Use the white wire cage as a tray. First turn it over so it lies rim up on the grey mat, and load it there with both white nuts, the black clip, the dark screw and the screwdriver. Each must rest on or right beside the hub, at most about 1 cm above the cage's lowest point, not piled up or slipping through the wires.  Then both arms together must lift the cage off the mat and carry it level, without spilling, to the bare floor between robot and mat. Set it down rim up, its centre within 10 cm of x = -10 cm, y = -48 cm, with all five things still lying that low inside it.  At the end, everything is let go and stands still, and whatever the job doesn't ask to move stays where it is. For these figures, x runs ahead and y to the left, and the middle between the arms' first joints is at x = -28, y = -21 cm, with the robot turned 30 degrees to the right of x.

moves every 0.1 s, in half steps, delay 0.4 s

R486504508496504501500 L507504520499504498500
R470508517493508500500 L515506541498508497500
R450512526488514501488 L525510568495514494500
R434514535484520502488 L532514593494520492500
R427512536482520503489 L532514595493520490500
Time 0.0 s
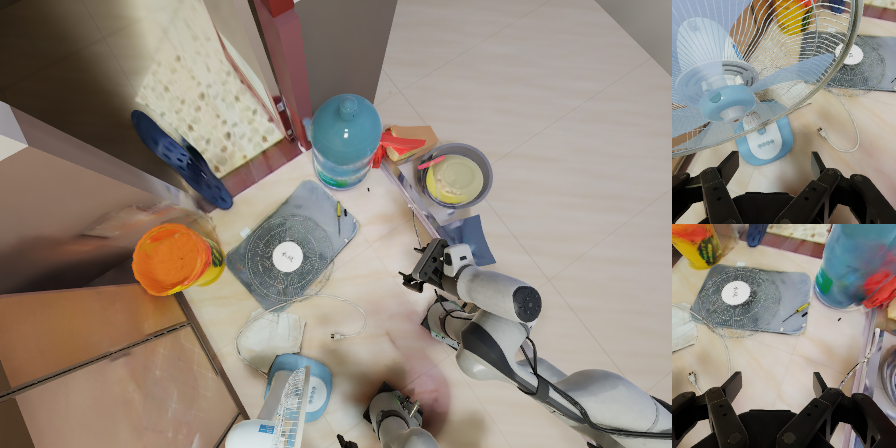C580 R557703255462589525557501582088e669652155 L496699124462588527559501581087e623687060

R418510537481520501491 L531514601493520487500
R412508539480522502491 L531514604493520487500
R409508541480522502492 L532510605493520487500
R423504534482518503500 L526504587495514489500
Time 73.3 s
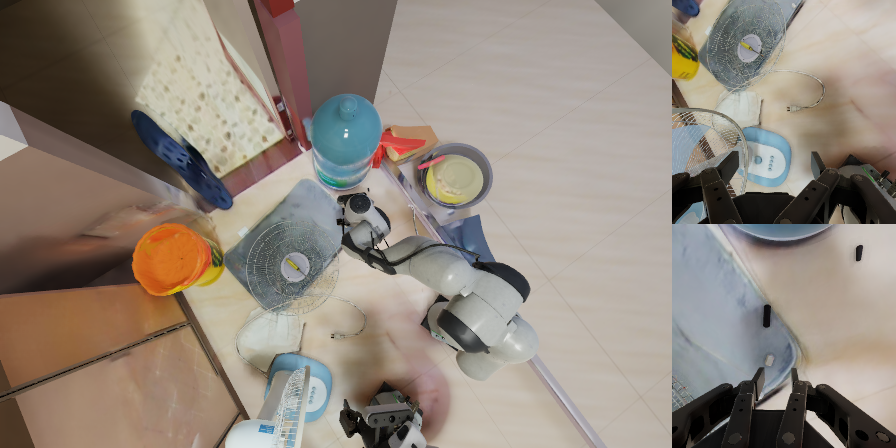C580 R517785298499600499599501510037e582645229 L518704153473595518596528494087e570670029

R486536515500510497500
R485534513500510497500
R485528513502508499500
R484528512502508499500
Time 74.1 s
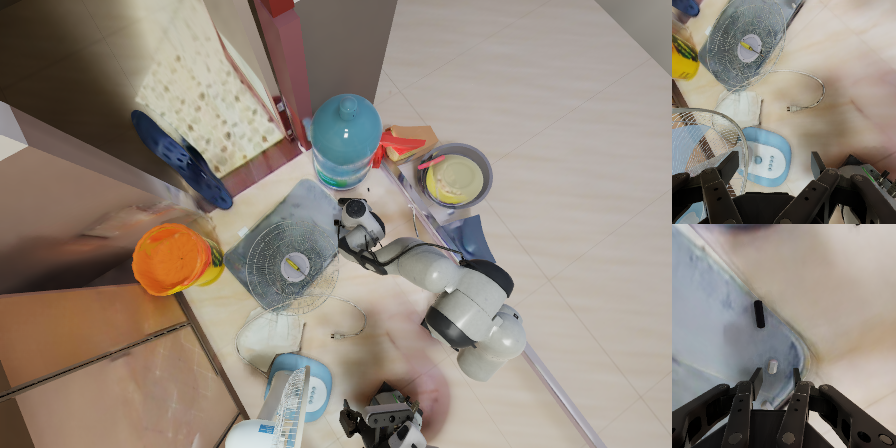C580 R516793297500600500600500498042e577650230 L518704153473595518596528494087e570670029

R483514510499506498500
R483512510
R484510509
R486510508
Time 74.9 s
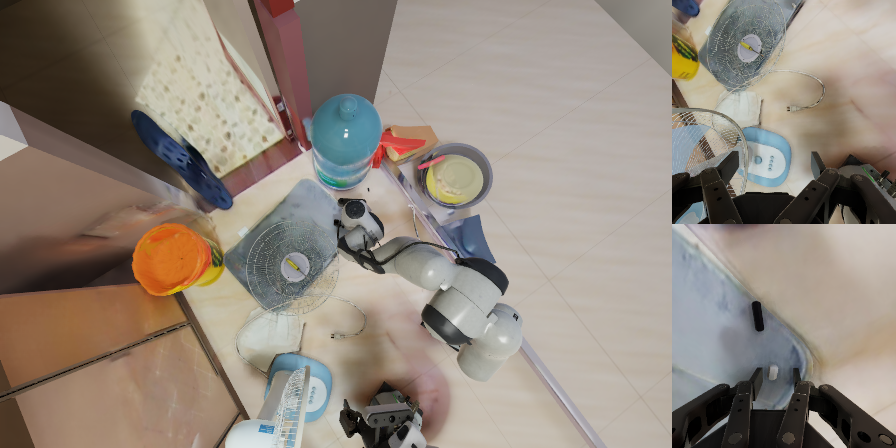C580 R515795298499600500600501496042e576652232 L518704153473595518596528494087e570670029

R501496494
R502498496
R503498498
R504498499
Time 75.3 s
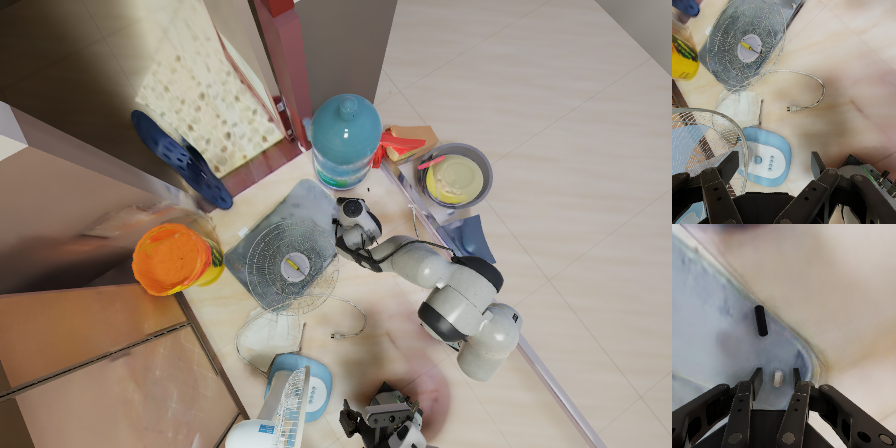C580 R513797299500600500600500494042e575653232 L518704153473595518596528494087e570670029

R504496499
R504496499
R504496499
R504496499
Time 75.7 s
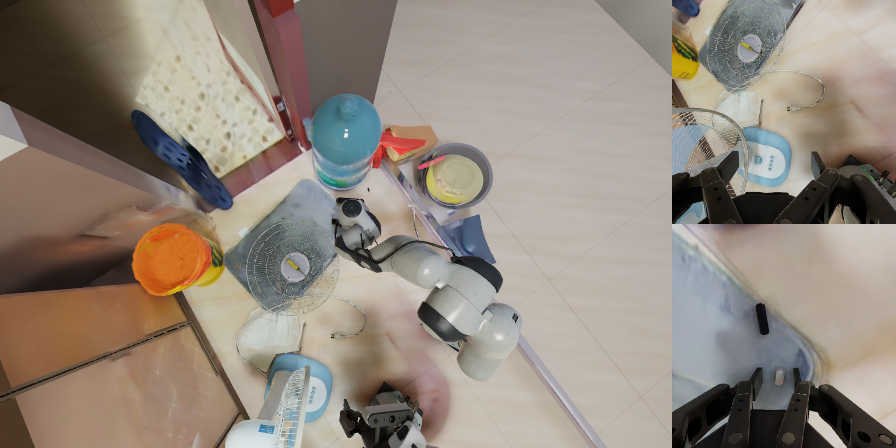C580 R513797299500600499600500494042e575653232 L518704153473595518596528494087e570670029

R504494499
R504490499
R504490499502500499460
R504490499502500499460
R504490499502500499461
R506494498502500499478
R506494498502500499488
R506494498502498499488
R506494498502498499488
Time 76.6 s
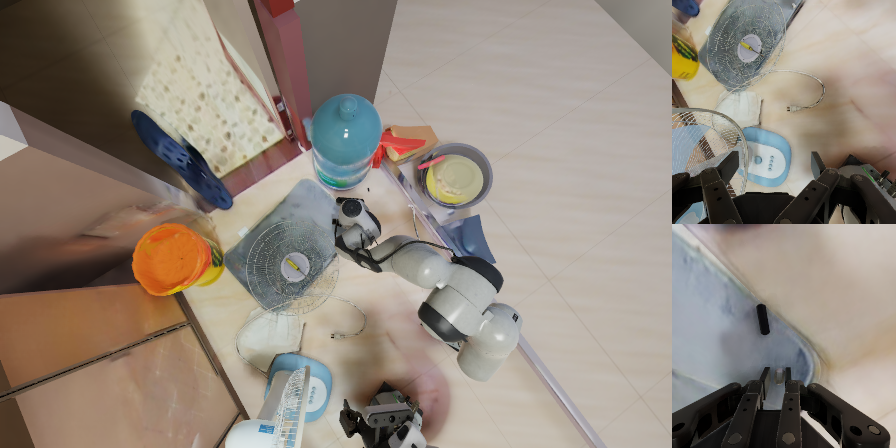C580 R513796299500600499600500494012e575653232 L518704153473595518596528494087e570670029

R506494498
R505496496
R505496496
R505498496
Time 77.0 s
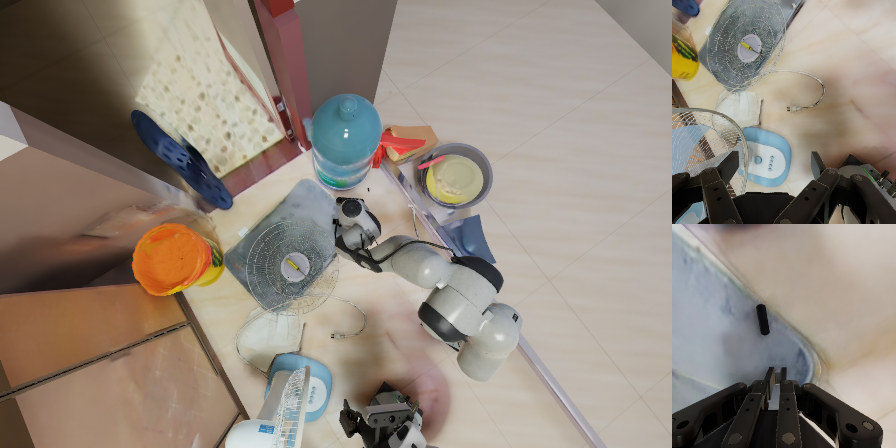C580 R513796299500600500600500495012e575653232 L518704153473595518596528494087e570670029

R502480496
R498462497
R479438481
R463420465
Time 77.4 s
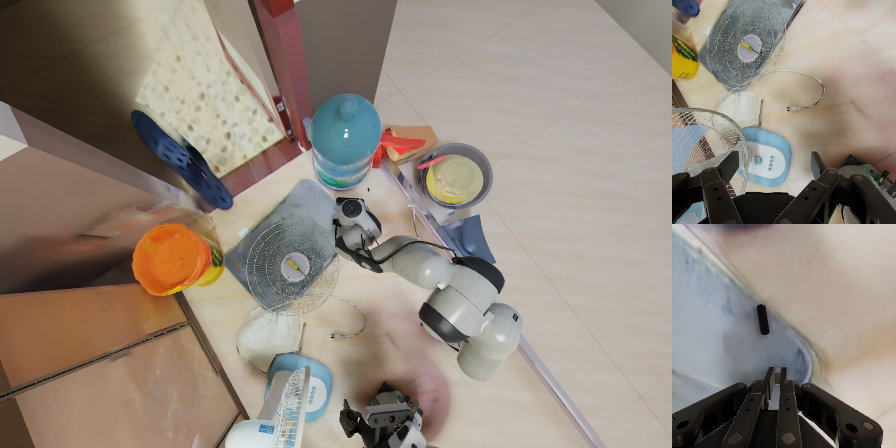C580 R513796299500600500600500495012e575652232 L518704153473595518596528494087e570670029

R443406445
R431400432
R428416431
R431434436
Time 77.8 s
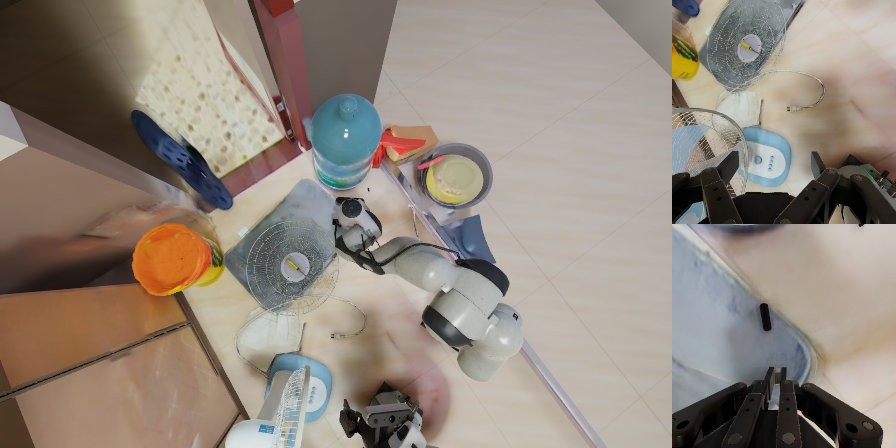C580 R511789297501600500600499495012e577649229 L518704153473595518596528494087e570670029

R433452445
R431470449
R426480450
R418484448
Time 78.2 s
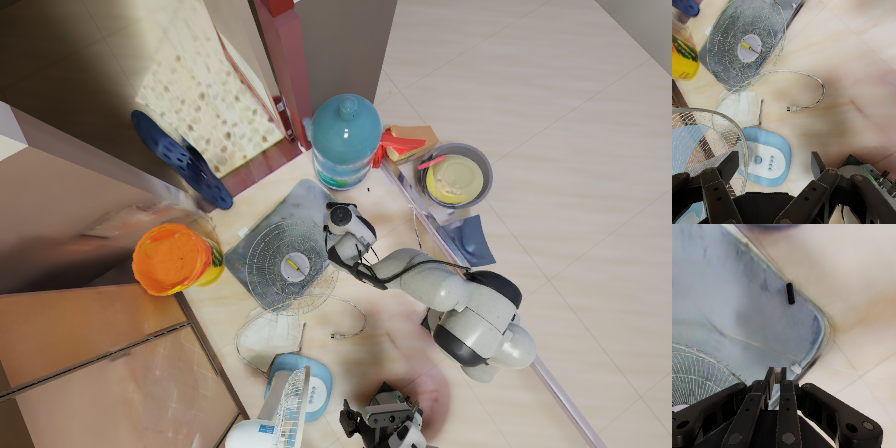C580 R501775285500600500600500495012e579644222 L518704153473595518596528494087e570670029

R411490446
R407496444
R406502445
R402514447
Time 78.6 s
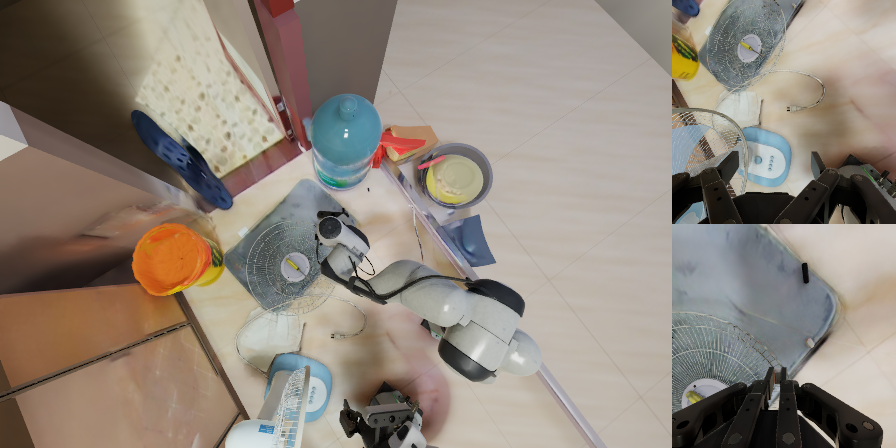C580 R493770276501600500600499494012e579642217 L518704153473595518596528494087e570670029

R401524448
R396532449
R396542449
R396550449
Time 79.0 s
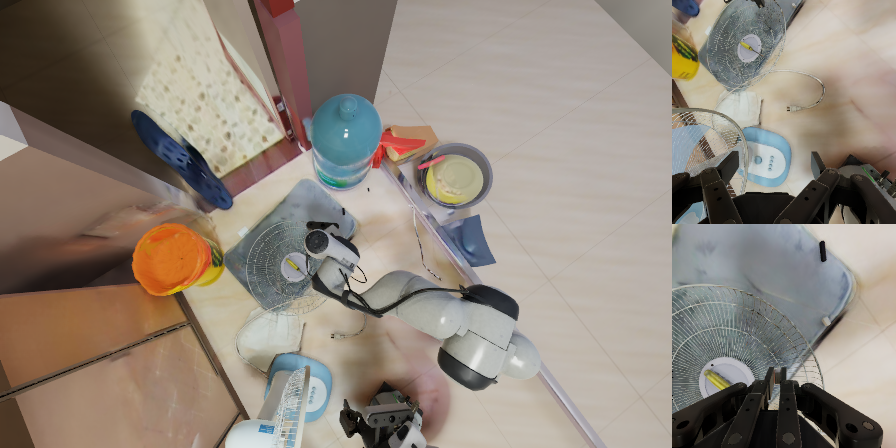C580 R484767265500600500600500494012e576643214 L518704153473595518596528494087e570670029

R398554451
R402564453
R404572456
R407578456
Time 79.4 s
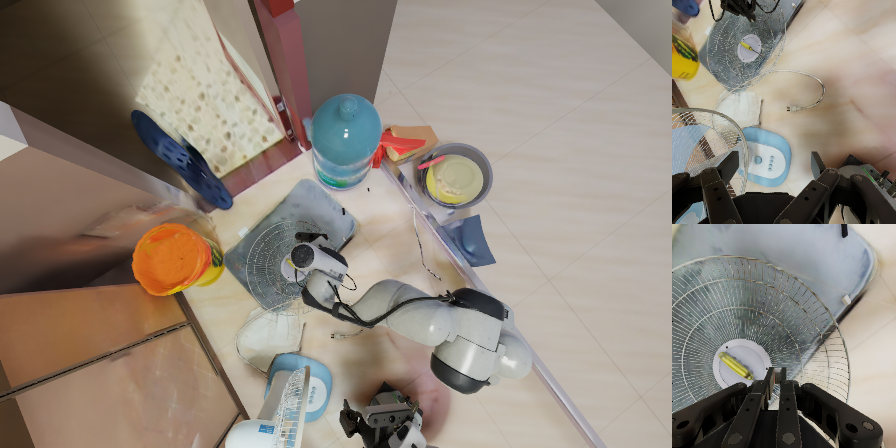C580 R473769255500600501600500494012e571646212 L518704153473595518596528494087e570670029

R409582460
R415582465
R423576472
R433564482
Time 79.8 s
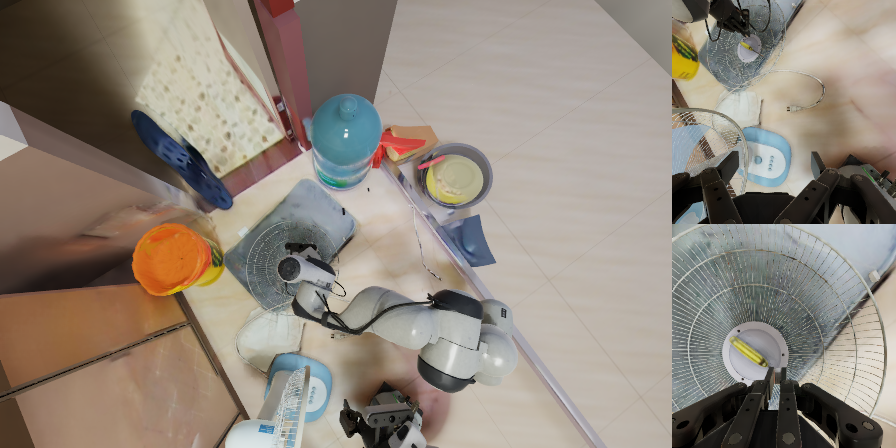C580 R464775247501600501600499495012e564652210 L518704153473595518596528494087e570670029

R444558491
R450554496
R457552499
R460550499
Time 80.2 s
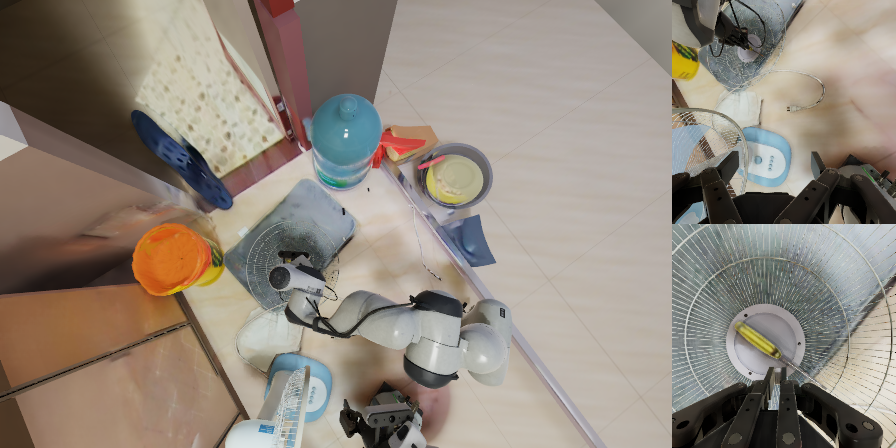C580 R457783241502600501600498495012e558659209 L518704153473595518596528494087e570670029

R460546499
R460544499499500506490
R460544499499500506490
R463546500499500506490
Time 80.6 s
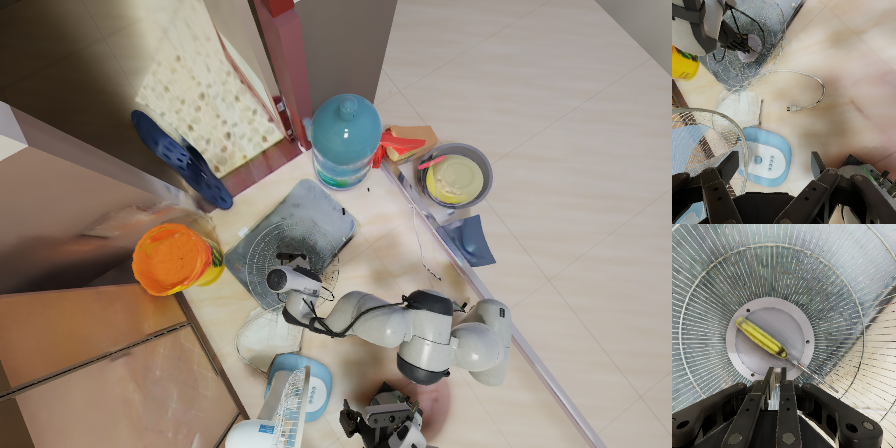C580 R456788240503600501600497495012e556662209 L518704153473595518596528494087e570670029

R463544500499500506490
R463540500497500507490
R463534500497500507490
R464528499497500507490
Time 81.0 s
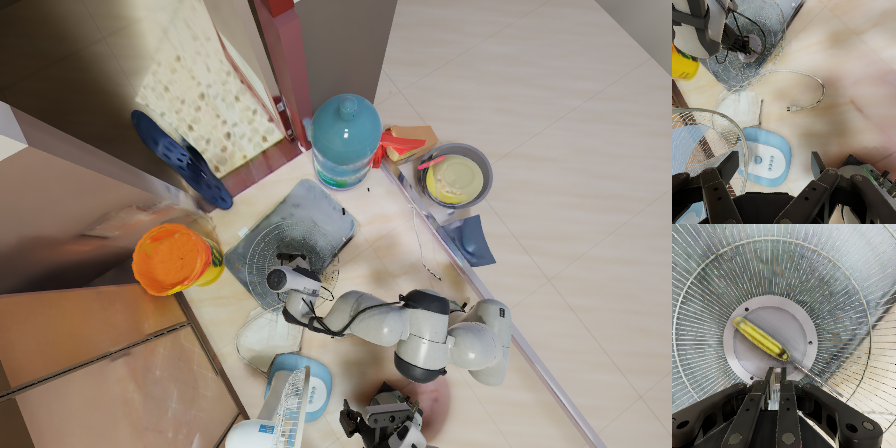C580 R455790240503600501600497495012e555664209 L518704153473595518596528494087e570670029

R466526500497500507490
R466526500497500507490
R468524501
R476520500
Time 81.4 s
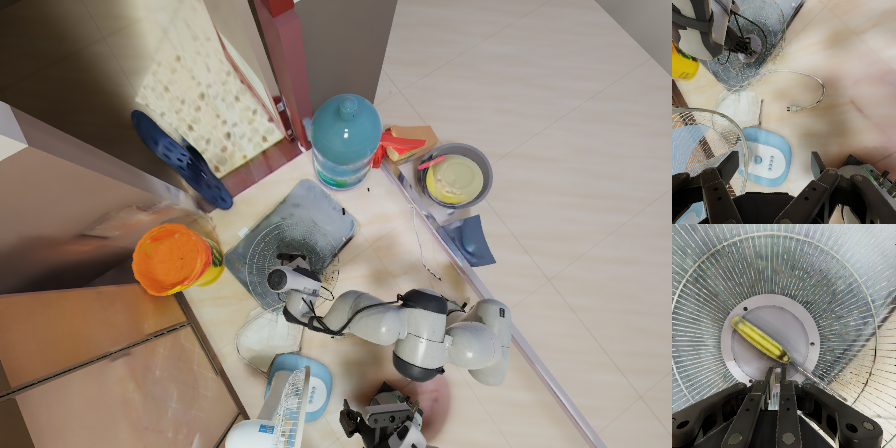C580 R455792240503600501600497495012e554665210 L518704153473595518596528494087e570670029

R482512503
R491502501
hold
hold
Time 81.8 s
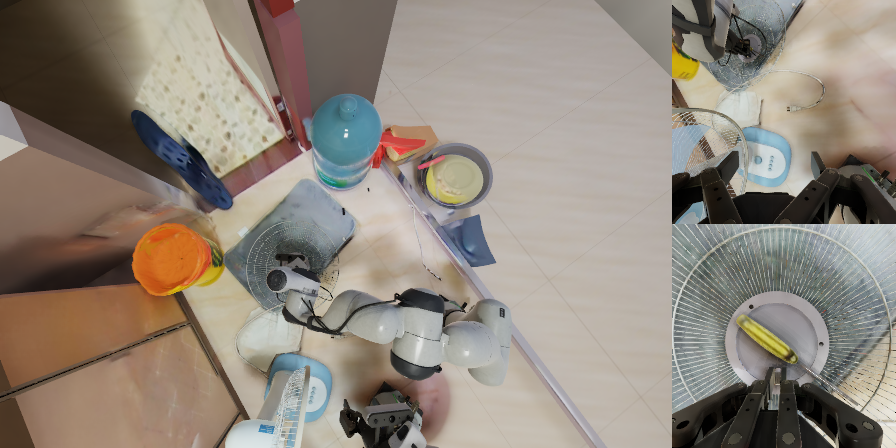C580 R452795240501600501600499495012e553667210 L518704153473595518596528494087e570670029

R505500496
R506500495
R506500495
R506500495
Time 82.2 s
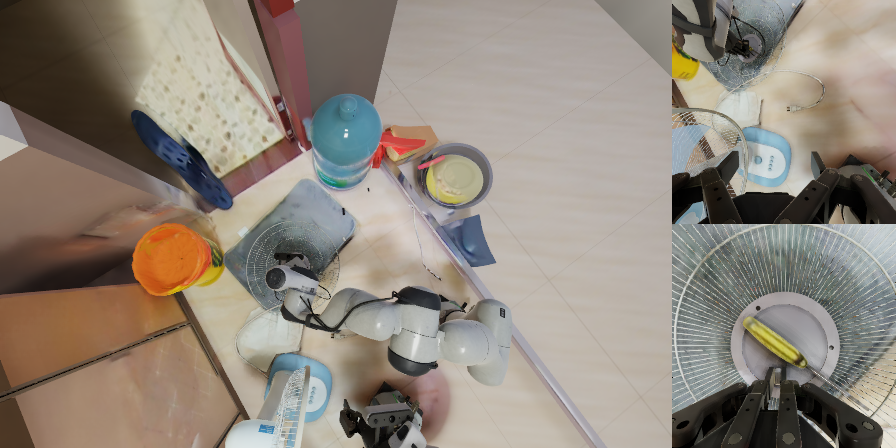C580 R450795240499600500600501494012e552669211 L518704153473595518596528494087e570670029

R506500495
R505500496
R505500496
R505500496
R505500496500498497514
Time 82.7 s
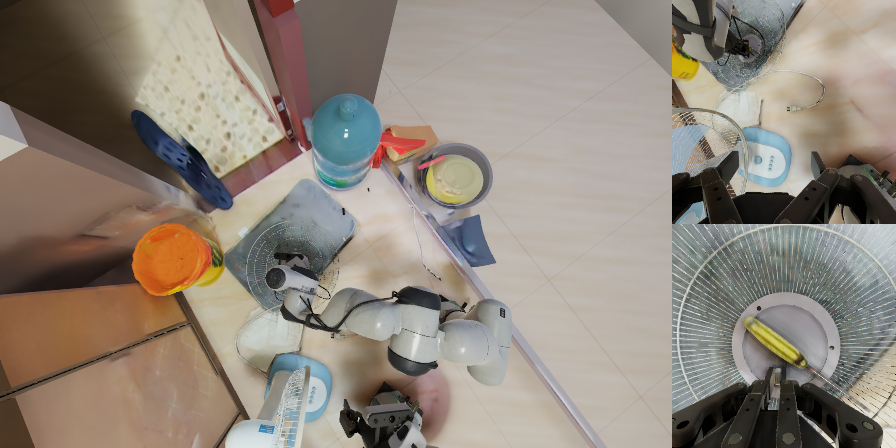C580 R450795240499600500600501494012e552669211 L518704153473595518596528494087e570670029

R505500496500498497514
R505500496500498497514
R506500498
R506500498
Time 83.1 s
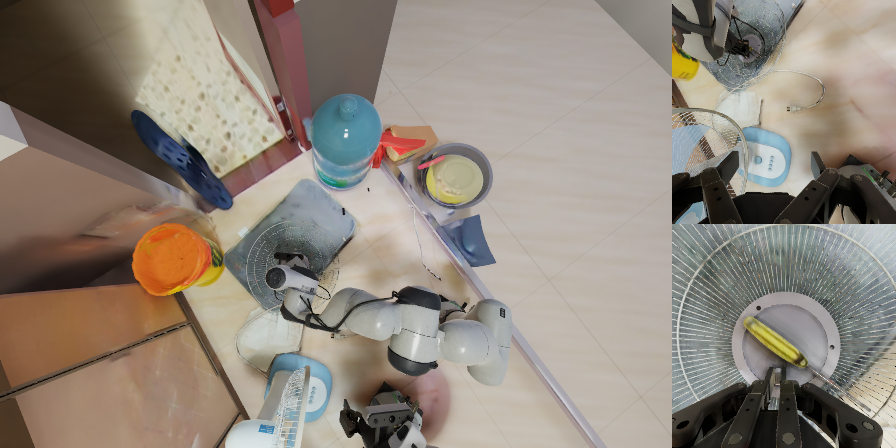C580 R450795240499600500600501494012e552669211 L518704153473595518596528494087e570670029

R504500499
R504500499
hold
hold
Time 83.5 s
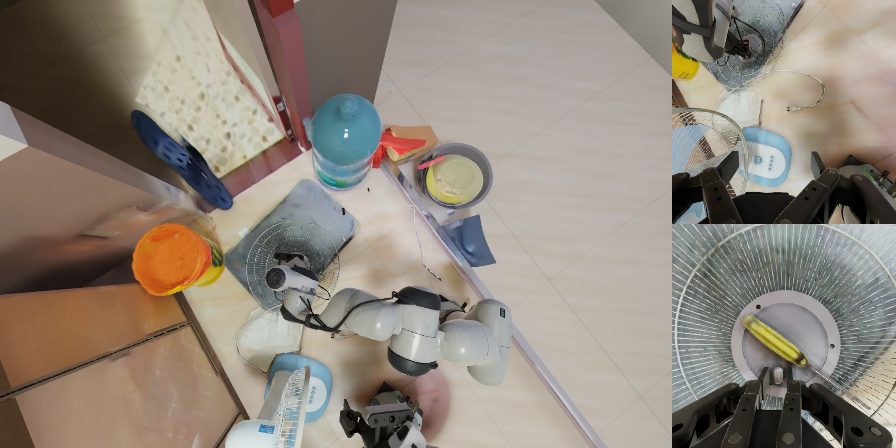C580 R450795240500600500600500494025e552669211 L518704153473595518596528494087e570670029

R501498504
R501498504
R503476508
R505456511
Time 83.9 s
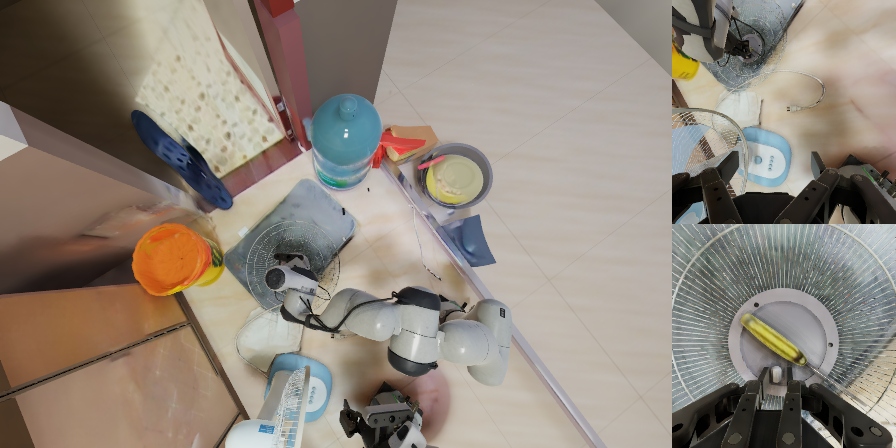C580 R451795239500600500600499495025e552669211 L518704153473595518596528494087e570670029

R525428534
R540404555501498502500
R562388579
R582380593497496502500
R590400590497496502500
R586420581497496502500
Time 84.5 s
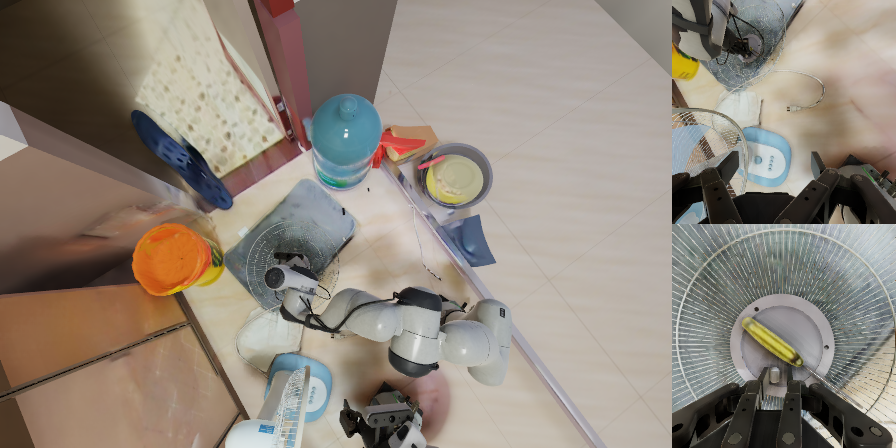C580 R452791243501600501600499495025e554666211 L518704153473595518596528494087e570670029

R579440569497496502500
R558460542
R555470542498496501506
R555474549500496503506
